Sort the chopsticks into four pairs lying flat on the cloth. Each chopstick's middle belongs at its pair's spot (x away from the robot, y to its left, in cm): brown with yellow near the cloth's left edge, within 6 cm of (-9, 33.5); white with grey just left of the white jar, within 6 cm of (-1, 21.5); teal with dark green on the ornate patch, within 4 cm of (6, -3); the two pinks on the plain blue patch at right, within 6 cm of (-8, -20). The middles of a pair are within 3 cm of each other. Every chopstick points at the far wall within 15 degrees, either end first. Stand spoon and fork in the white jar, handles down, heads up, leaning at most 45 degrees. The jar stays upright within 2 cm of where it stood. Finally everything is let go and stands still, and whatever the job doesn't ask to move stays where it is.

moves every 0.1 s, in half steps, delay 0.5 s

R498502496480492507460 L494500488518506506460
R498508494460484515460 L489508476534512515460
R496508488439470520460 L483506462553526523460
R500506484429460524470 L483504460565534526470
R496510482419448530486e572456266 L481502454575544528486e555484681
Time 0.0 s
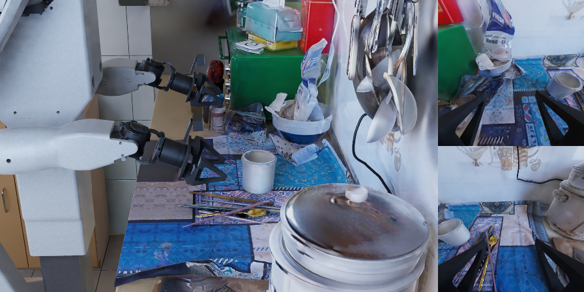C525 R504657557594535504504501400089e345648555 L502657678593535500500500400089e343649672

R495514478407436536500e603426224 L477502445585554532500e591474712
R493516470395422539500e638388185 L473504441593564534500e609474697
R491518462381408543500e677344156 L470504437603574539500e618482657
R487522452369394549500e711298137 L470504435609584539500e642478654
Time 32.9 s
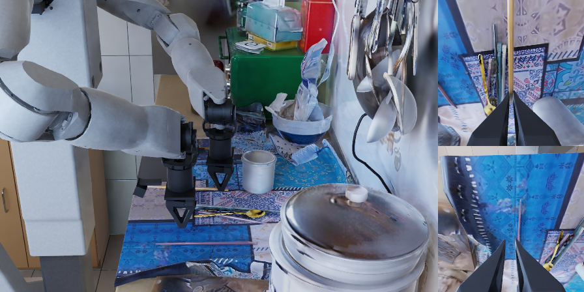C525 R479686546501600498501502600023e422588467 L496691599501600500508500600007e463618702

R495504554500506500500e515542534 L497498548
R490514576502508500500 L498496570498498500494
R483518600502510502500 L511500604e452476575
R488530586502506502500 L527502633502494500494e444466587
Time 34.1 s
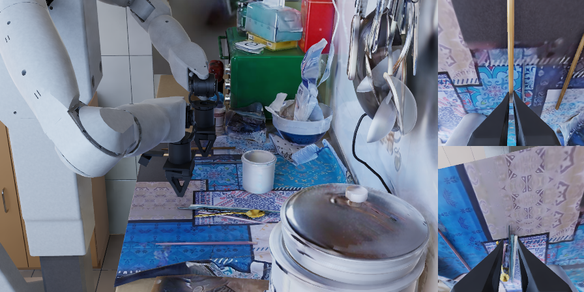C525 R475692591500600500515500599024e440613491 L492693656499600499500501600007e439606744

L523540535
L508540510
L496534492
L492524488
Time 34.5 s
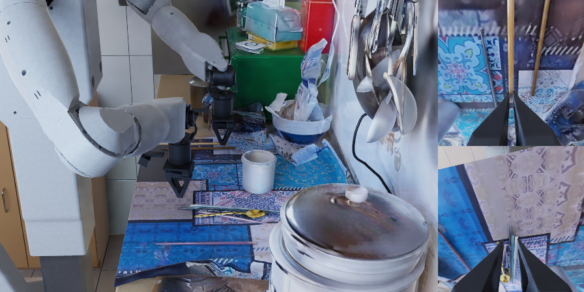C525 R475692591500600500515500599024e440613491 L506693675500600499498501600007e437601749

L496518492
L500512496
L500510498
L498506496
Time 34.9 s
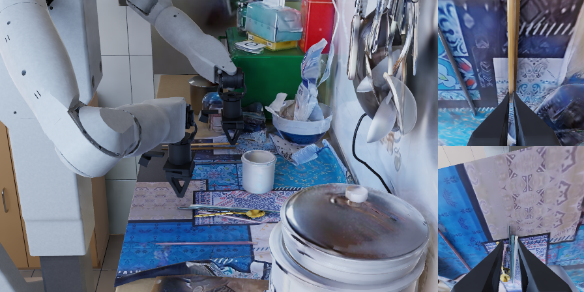C525 R475692591500600500515500599024e440613491 L510699681501600500496500600007e436601749

L496504494e508494498
L496504494e508494498
L500500496
L502498496
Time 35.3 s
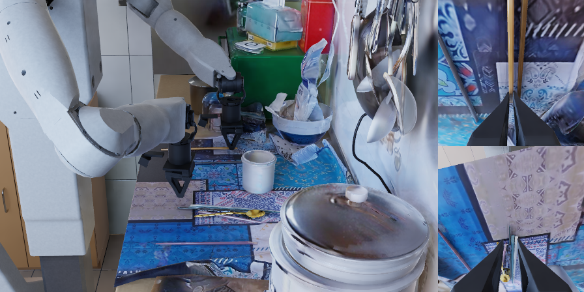C525 R475692591500600500515500599024e440613491 L510701681501600500497500600007e437602748

hold
hold
hold
hold
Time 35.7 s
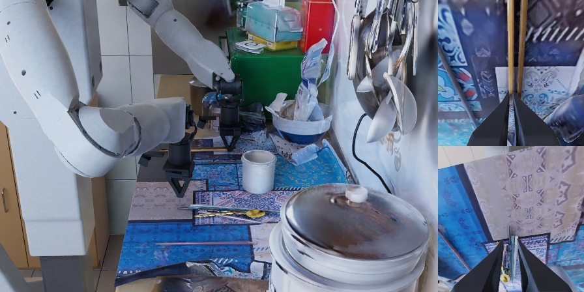C525 R475692591500600500515500599024e440613491 L509702680500600500498500600007e437602748

hold
R502526498 L500500500500498500514
R504554496 L500500500500498500509
R502554492 L498474500500500500507
R492540500 L494448500
R494522504 L472434497
R498516504 L456434507
R500514502 L426450510
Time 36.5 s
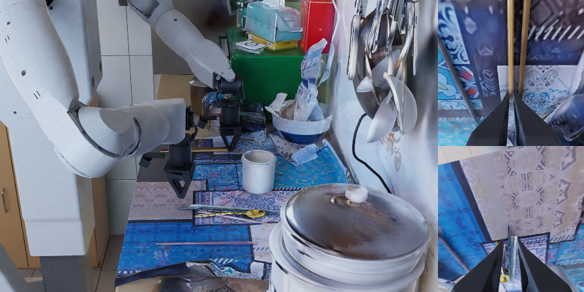C525 R477696590501600501516499599024e439614491 L509702680500600500497500600015e437601749

R498512502 L408464510
R496508502 L416478506
R496510502 L434486506
R494508502500500500475 L468494507
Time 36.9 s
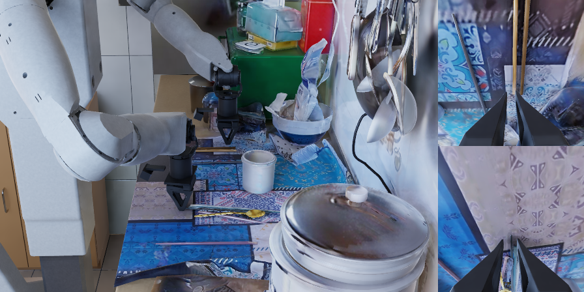C525 R476702590501600501516499599024e439616492 L504691678501600499498501600015e434598752

R494508502500500500475 L490496506
R496508510504500500488
R496508518506500500500
R496508518506500500500
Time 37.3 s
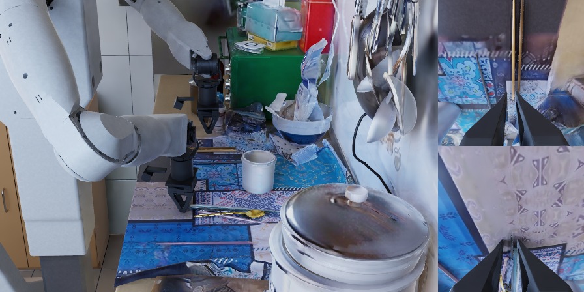C525 R477703590501600500516500599024e439616492 L489686679500600499498501600015e427593758

R498508518506500500500
R496488518506500500498
R496468518506500500498
R498446512
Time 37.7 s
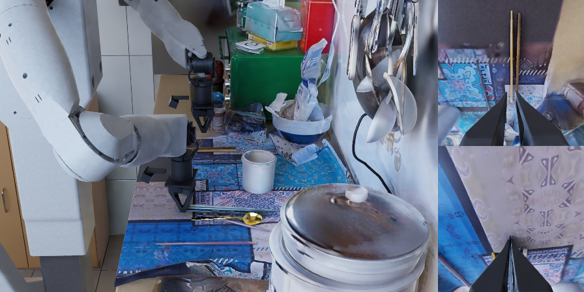C525 R477703588500600497516503599003e438616492 L488685679500600499498501600015e425592760

R500434502
R510456494
R508484492
R500500494
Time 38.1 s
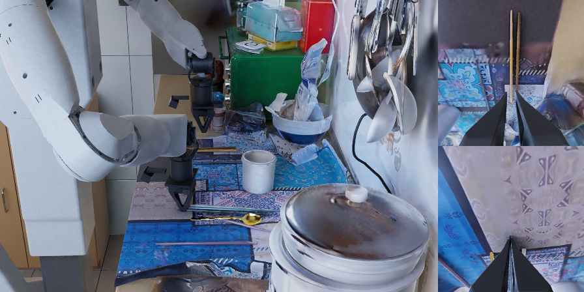C525 R475701590500600500516500599003e439615492 L488685679500600500497500600015e425592760

R498502496
hold
hold
hold
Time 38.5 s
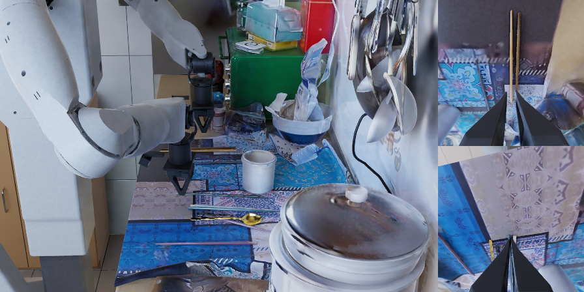C525 R476692591501600501515498599003e440614491 L488685679500600500497500600015e425592760

hold
R522500509500498500498
R544500517500494500498
R573498530500490498498
R593492548502486498498
R593498550502488498498
R583506544502490498498
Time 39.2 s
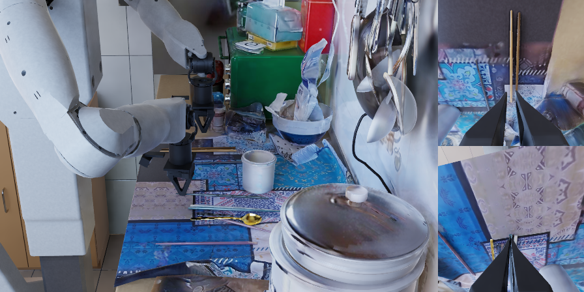C525 R476693590500600500516500599003e441614492 L488685679500600500497500600015e425592760

R549522531502492498498
R525534521
R508534510
R498532508e492520514
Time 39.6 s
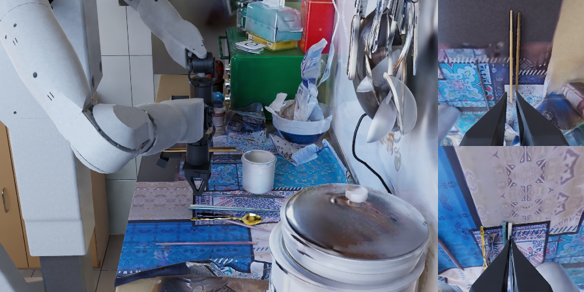C525 R491694595500600499508501600003e447615498 L488685679500600500497500600015e425592760

R498522508e490518512
R494516512
R498510510
R502506508
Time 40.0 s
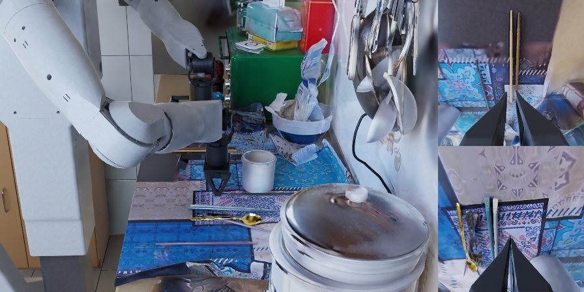C525 R499699598501600500506500600003e452616504 L488685679500600500497500600015e425592760

R500504508
R500502508
R500502508502500500514 L497502468
R500502506502500500509 L492502440500504500500
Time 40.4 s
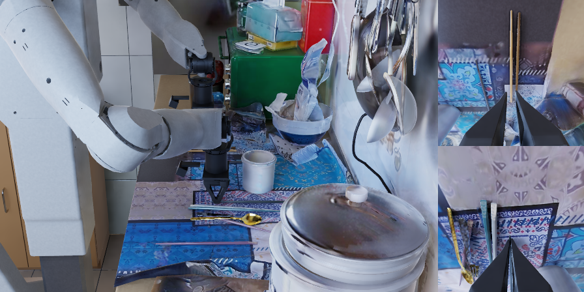C525 R499702598500600499505501600003e450618505 L488685679500600500497500600015e425592760

R498476504502498500506 L487500392498508502500
R498448496 L477502363496512502500
R497438476 L478502351496512502500
R503440448 L478502355496510500500
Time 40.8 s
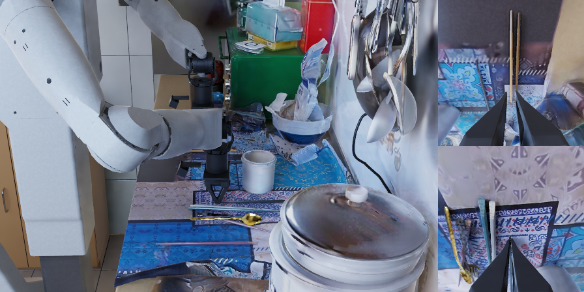C525 R499702599501600500505500600004e450619505 L488685680501600501496499600015e427594758

R498460406498500498500 L478502357498510500500e548570415
R489478382496498500500 L478504359498512502500e544572405
R485484370 L474506353496512502500
R485484370498498500500 L478504353498510502500
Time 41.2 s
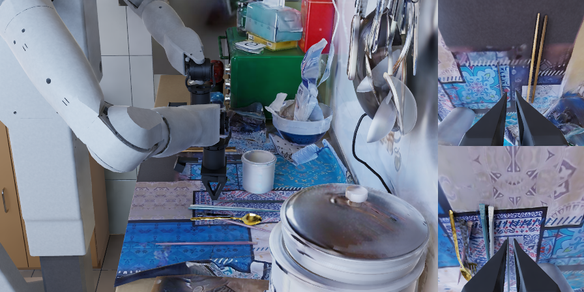C525 R496696600500600502503498600011e449616502 L486686658501600501501499600015e435602749

R483482372e428448418 L478500351498510500500e553548385
R481480369498498500500e424446422 L478500347498510500500e553544377
R477486375498498500500 L478506351498510500500e547538377
R477488379498496500500 L480510355498510500500e541534377
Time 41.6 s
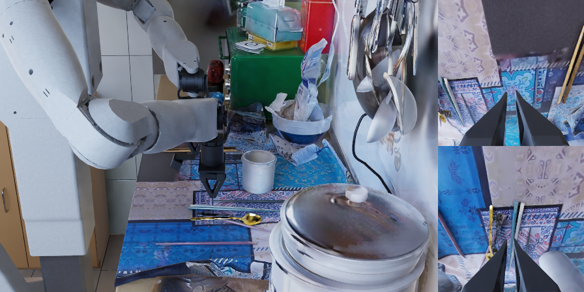C525 R495691581500600501502499600011e443608489 L482686633500600501508499600015e445613733

R484488408 L487522394498508500500e526526407
R490490432 L492534432e510522436
R495494466 L495526472
R498496494 L500514502
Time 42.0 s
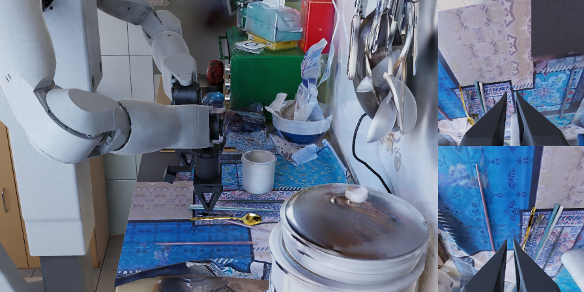C525 R492687558500600501499499600011e431598475 L478687610500600500513500599015e453621715

R500496504 L500506506
R500496504
R500496502
hold
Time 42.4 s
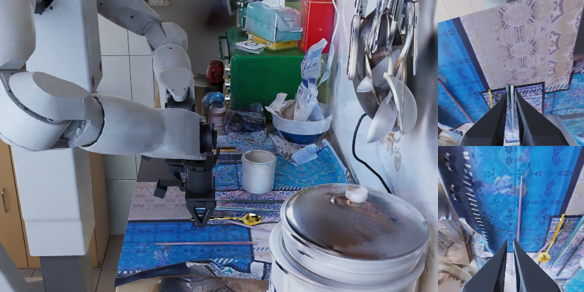C525 R490686542500600499499501600011e423591468 L477691594500600499516501599015e457625701

hold
hold
hold
L494520500
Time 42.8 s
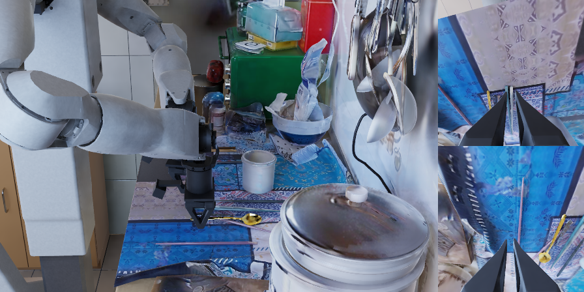C525 R489686543500600500498500600011e422590468 L477692594500600499516501599015e457625701

L490540500500496500500
L490542500
L490532498
L498518496
L502508496
L500502494e490512494
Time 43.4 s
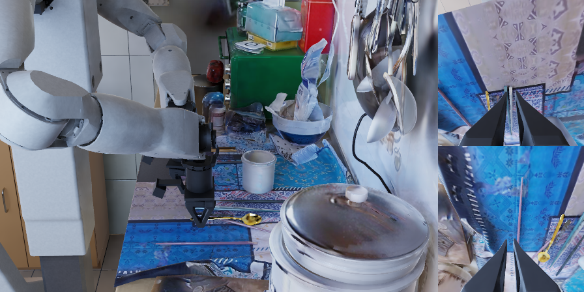C525 R489686543500600500498500600011e422590468 L477695595501600500515500599015e456626701

L500498492e490510494
L496500494
L496500494
L498496494
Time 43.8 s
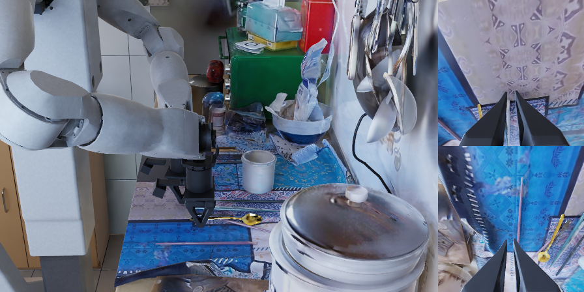C525 R489686543500600500498500600011e422590468 L476701596500600500514500599015e454628701

L500498496
hold
hold
hold
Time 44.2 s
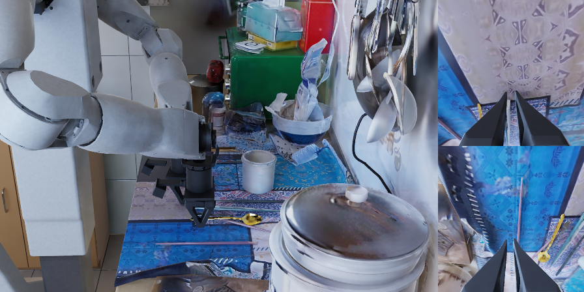C525 R489686543500600500498500600011e422590468 L476701596500600500514500599015e453629701

L500502496
L500504494
L504504494
L506506496
L516504496
L522502497
L526500495
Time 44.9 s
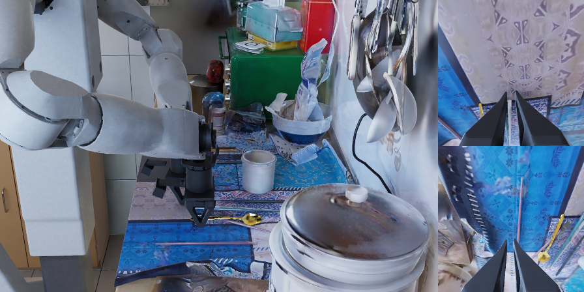C525 R489686543500600500498500600011e422590468 L476701595500600500514500599015e453629700

L530496493
L528496495
L522496495e500502490
L512502496e496506494
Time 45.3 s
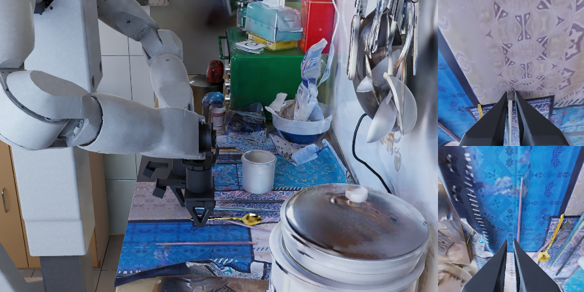C525 R489686543500600500498500600011e422590468 L478702595500600501514499599015e453629699

L504506498
L494512500
L494512500
L498508500500500500485
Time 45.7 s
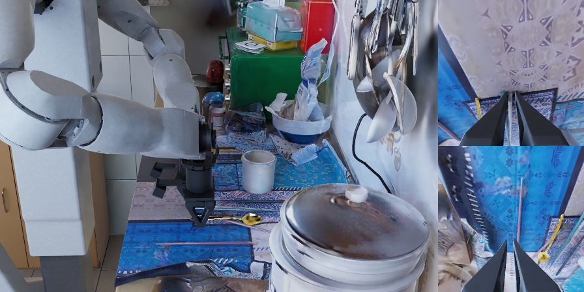C525 R489686543500600500498500600011e422590468 L483702594500600500514500599015e454629697

L500506498500500500485
L500506500500500500494
L500506502502500500494
L500506502500500500494
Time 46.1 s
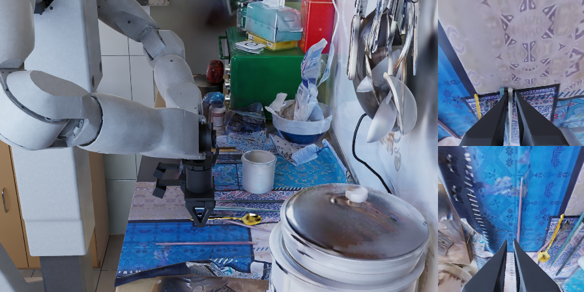C525 R489686543500600500498500600011e422590468 L484703594500600500514500599015e454629697

L500506502
L500506502
L498504502
L498504500
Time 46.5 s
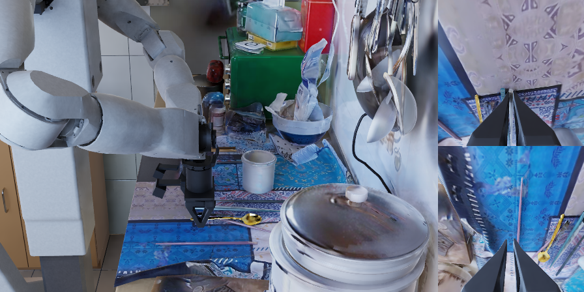C525 R489686543500600500498500600011e422590468 L484703593500600500514500599007e454629697

L500504500
L500484510
L501466522
L497448528
L495440528
L463456523500496498494
L427476520500494500494
R495500532500502500509 L391492525500494502494e469508539
R490500562500504500509 L373502529502496502494e459514541
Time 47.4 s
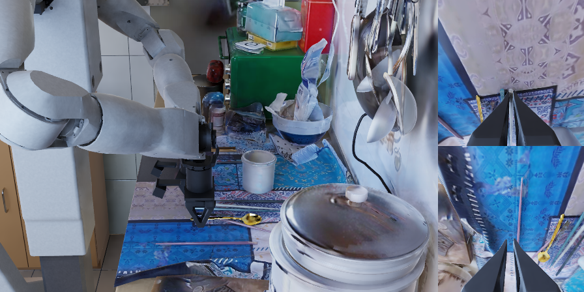C525 R490686543500600500498500600011e422590468 L482699596499600500515500599007e454629699

R481502606502506502506 L385498547502494502494
R475504633504506502500 L400496560500492500494
R472506643504506500500 L430498592502492502494
R470506643502506502500 L455502615502492502494
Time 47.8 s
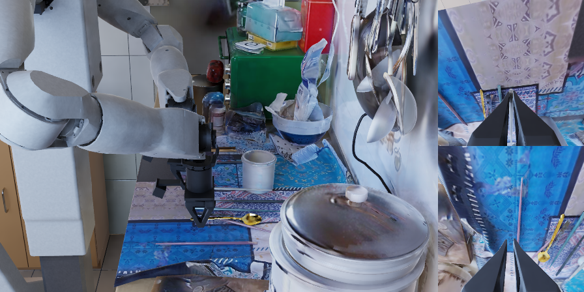C525 R490686543501600499499501600014e424592469 L471692599501600499511501599007e451628706

R473510633502506502500 L497500628502492500494
R475514627502506500500 L523500637502492498494e439448613
R480530588 L555498629502492500494e450444599
R487542548502502502500 L579496624502490498494e462440585
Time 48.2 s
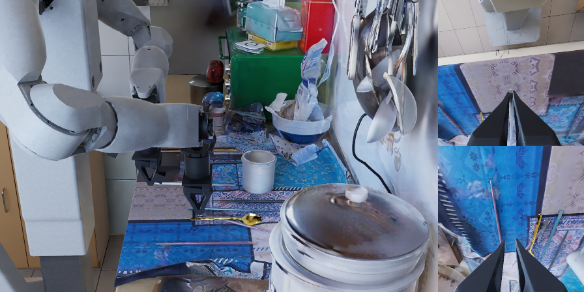C525 R487686565502600499505501600019e431600477 L450692609500600499508501600007e442628718

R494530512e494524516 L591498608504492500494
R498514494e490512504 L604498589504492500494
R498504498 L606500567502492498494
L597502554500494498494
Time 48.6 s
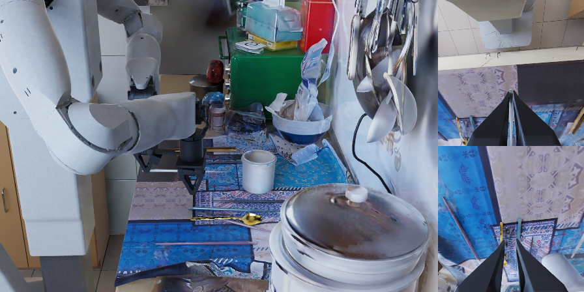C525 R482688589501600501509499600019e438611488 L453692630500600499504501600007e434621735

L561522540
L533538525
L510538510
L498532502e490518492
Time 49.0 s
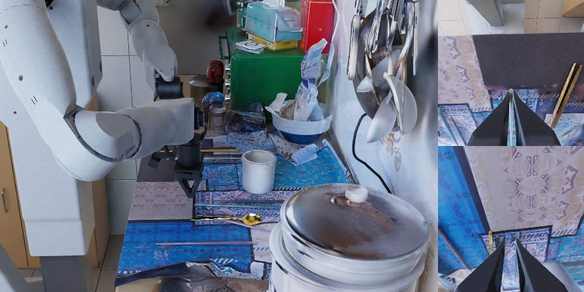C525 R482692590500600501510499599019e438616492 L471693648500600500498500600007e430612745

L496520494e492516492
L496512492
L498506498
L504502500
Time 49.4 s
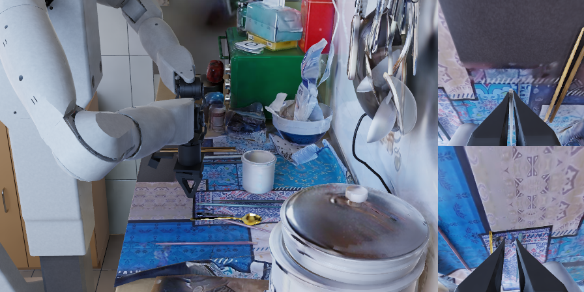C525 R482692590500600501510499599019e438616492 L480699655500600501496499600007e432611745

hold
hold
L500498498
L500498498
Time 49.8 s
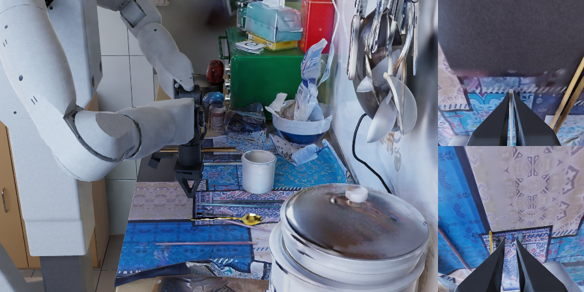C525 R482692590500600501510499599019e438616492 L479702653499600500497500600007e431613744

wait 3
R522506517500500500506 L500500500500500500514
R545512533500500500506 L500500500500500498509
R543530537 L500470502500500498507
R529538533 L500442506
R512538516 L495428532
